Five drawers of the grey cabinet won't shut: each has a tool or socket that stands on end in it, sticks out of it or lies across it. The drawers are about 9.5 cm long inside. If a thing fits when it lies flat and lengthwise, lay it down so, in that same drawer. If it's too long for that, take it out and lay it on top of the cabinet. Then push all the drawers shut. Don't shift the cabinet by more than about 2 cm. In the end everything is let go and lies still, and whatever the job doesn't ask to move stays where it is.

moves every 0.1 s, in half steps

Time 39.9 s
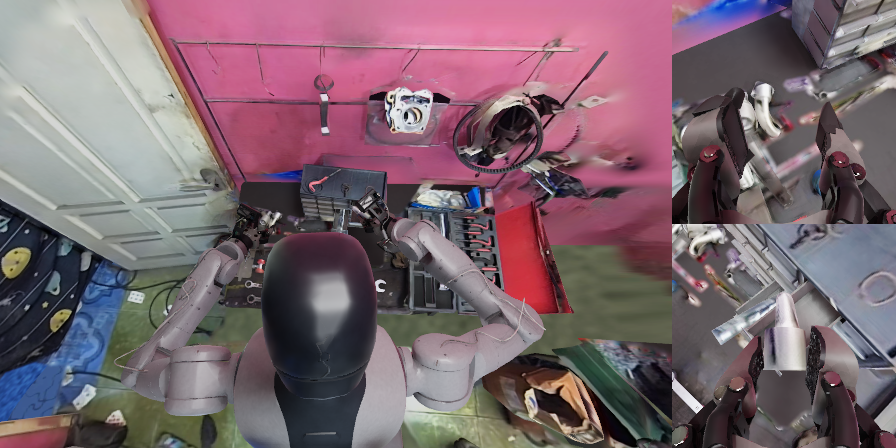C566 R522764380446559559574500568034e612733285 L443785381542547577588499452050e384747259

R487494494493530502490
R487494494492532503490
R484494491492530503490
R484492494492530503490e465530525
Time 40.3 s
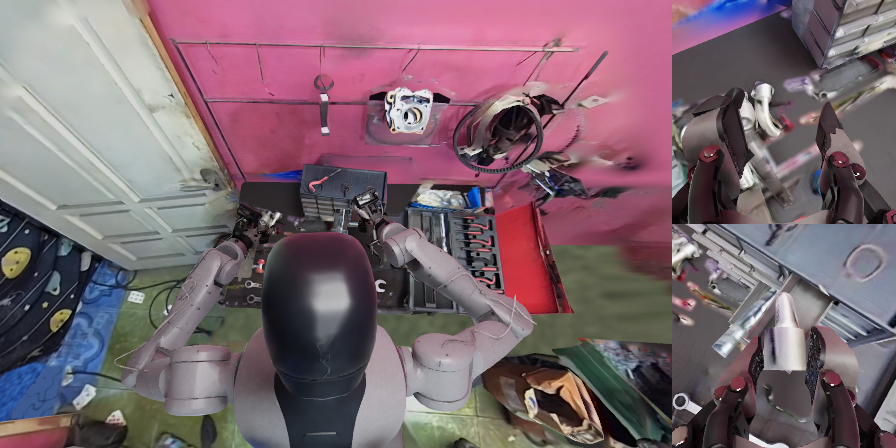C566 R523764379462564567588504547034e608737288 L443785381542547577588499452050e384747259

R483492495492532503490e458530529
R483490495492532503490
R481492494492530503490
R483490495493530502490
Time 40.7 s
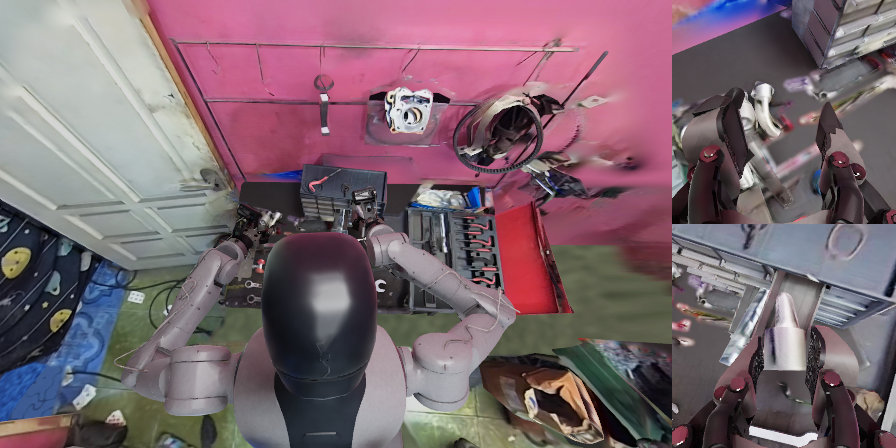C566 R523764378480568570597507522034e600741294 L443785381542547577588499452050e384747259

R484492497493530502490e438534530
R487492499496516502490e452536511
R484498497496504507490
R494498500
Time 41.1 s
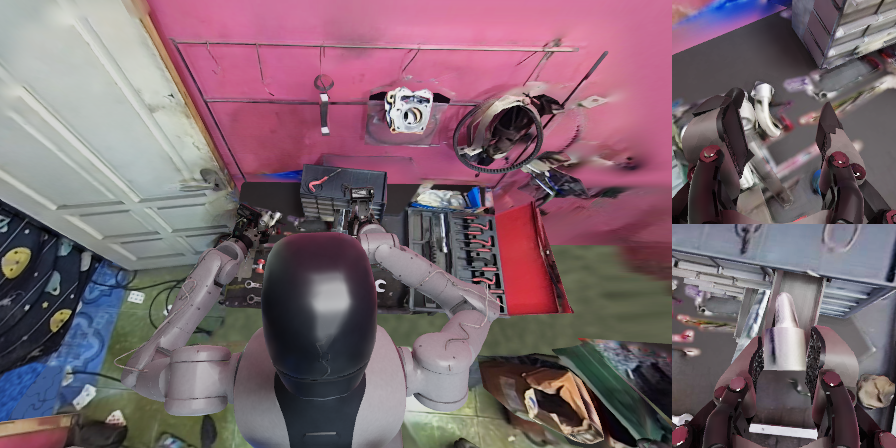C566 R521764378486570570599508511034e593745298 L443785381542547577588499452050e384747259

hold
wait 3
R498508509489500498490
R498516517477500496490
R498512523481500497490
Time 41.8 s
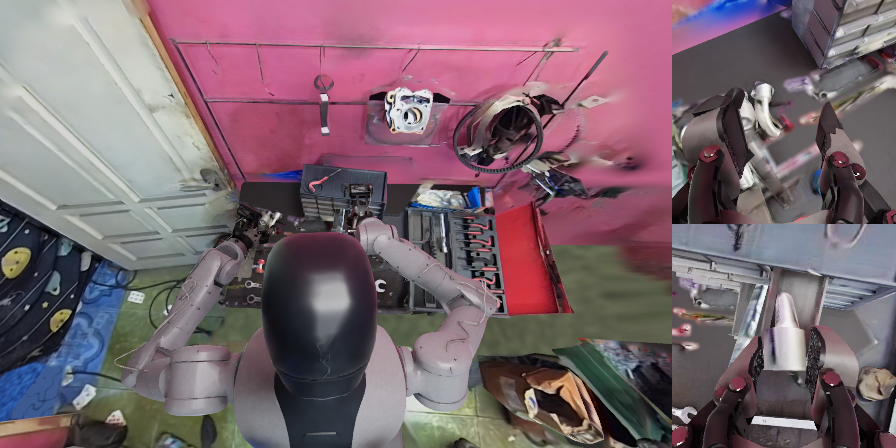C566 R521766379487577563599508510034e591744301 L443785381542547577588499452050e384747259

R498510523489500498490
R500512518
R502510518
R501506511500500500514
